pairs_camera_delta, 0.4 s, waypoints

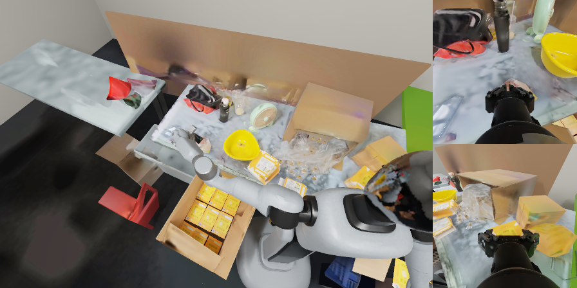R 950 210 1099, -23 -35 91, 96 -24 15, 102. L -103 -41 1395, 37 -1 93, 74 61 -29, 10. Camera 1224, 0 -51 -86

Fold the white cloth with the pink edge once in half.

L: position x=-1 y=+2 z=+8 rotation rx=+0.0 ry=-0.1 rz=-0.2 grip=-5
